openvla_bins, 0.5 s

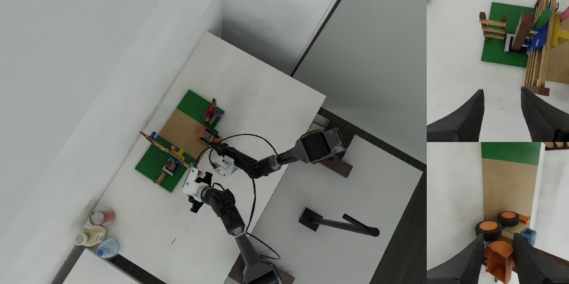R 17 22 1407, -67 -37 64, -48 -45 -76, 29. L -73 169 1248, -46 -5 89, 39 -91 15, 39. Camera 1440, 0 -17 -99

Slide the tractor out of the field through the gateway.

154 142 124 116 146 126 70 128 128 128 128 128 128 115
